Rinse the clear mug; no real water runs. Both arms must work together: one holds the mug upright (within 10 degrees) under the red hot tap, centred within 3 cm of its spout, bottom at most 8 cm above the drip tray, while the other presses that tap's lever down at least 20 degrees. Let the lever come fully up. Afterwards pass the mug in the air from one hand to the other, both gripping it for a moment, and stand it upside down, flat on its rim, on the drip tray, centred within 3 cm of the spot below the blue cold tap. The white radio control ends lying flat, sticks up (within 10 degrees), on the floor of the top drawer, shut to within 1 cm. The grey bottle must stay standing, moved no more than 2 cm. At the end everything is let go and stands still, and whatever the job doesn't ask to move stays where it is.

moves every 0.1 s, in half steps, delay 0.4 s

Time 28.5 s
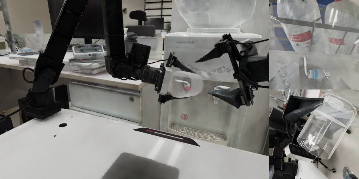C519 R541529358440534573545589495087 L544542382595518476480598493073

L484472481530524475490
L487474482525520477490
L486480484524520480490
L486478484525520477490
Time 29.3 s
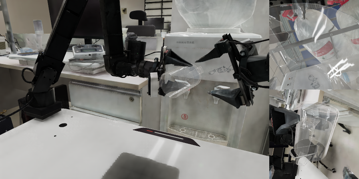C519 R541529358440534573545589495087 L541535380590505458510594533073

L495494489501508497490
L495494489501508497490
L496494491501506497490
L497494493
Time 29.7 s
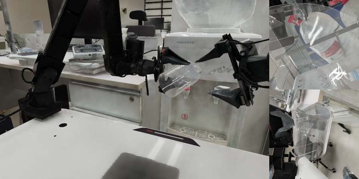C519 R541529358440534573545589495087 L540533380589504455516591539073

L498494496
L498496496
hold
hold
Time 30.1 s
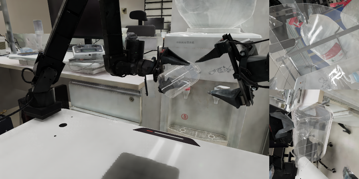C519 R541529358440534573545589495087 L539533379588503453517591539073

hold
R482510519
R466518540
R465514554
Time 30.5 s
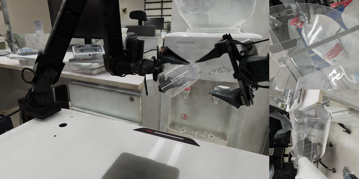C519 R541529358440534573545589495087 L539533379588503453518590539073

R470504554508504503500
R481496535506504504500
R484496527505504502500
R485504525
R487508524
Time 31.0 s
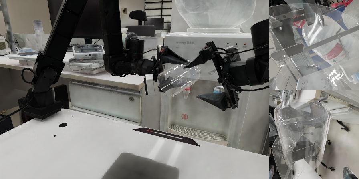C519 R534534366439537570546589494087 L539533379588503453518590539073

R493502519
R496502515
R495502513
R492504512
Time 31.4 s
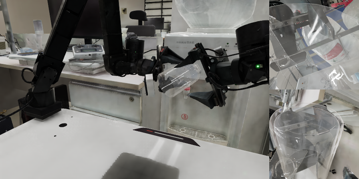C519 R531534369439535571545589495087 L539533379588503453518590539073

R492504512
R495504513
R497502512
R501502506
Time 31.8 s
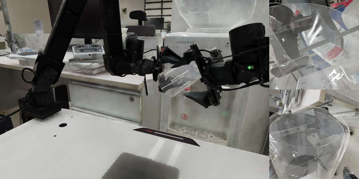C519 R529535372439535571545589495087 L539533379588503453518590539073

hold
R503502501500502500460
R504502500498502501460
R504504500498504501460
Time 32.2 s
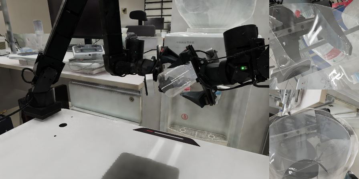C519 R527536374439535571545589495087 L539533379588503453518590539073

R504504498498502501460
R504504500500502500460
R504504500
hold
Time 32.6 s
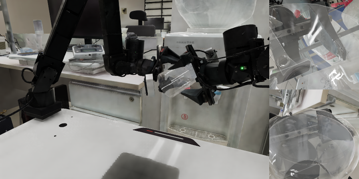C519 R527535374439534572545589496075 L539533379588503453518590539073

hold
hold
hold
hold
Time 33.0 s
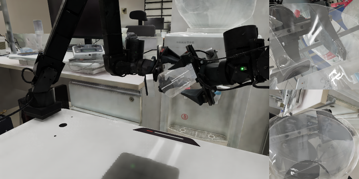C519 R527535374439533572545589496075 L539533379588503453518591539073

L499500498500502500516
L499500498500502500516
L499500498500502500513
R497494503
R497492503 L502502504
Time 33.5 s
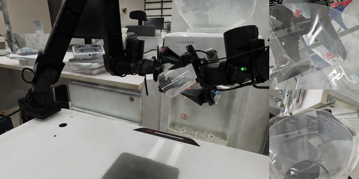C519 R527535374439533572545589496075 L539533379588503453517591539073

R497492503 L502502504
R497494503
R498494501
R498494501
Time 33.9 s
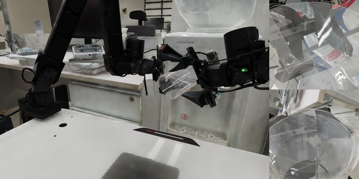C519 R528537374440535572545589495075 L539532378587503452519590539087

R498494501 L474502516
R498496501 L448500531
R498496501 L446500527
R498494501 L445500523
R498494501 L437500527
R498496501 L443500524
R498496501 L460496523485498507500
L471494527472492515500
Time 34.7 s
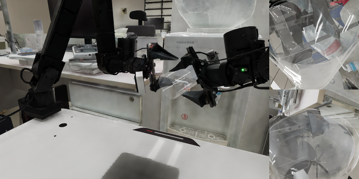C519 R528537374440535572545589494075 L531532384589503454517591539087

L472492530462488518500
L472494530458486519500
R524510504497512488490 L471492529458486519500
R548522509494524478490 L472492530457486517500
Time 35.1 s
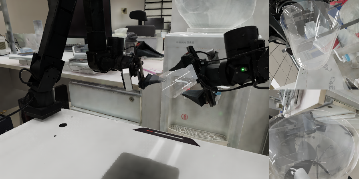C519 R528536374440534572545589495075 L522530391590502456514593534087

R566534509490532469490 L470496529456486518500
R571540505487530466490 L470496529455486517500
R570542499486530465490 L471504533455486517500
R567542498486528465490 L473512537455484517500
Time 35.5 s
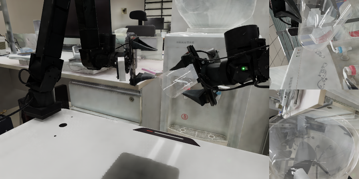C519 R531536375445537575548587492075 L516528398594502466502599512087

R561542498485528463490 L470520540456484518500
R555542501485526463490 L469524543456484518500
R547544502487526462490 L467532544455484517463
R543546502487526462490 L467536542457486516463
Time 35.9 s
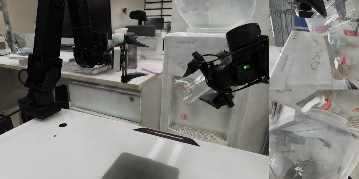C519 R541542376466549580560577479075 L511527404597503475494599490087

R534546506490524459490 L464538541456486514476
R530546508491524458490 L460540538456486514494
R526548508493522457490 L458542533455486512500
R525544511495522456490 L456542529454486510500
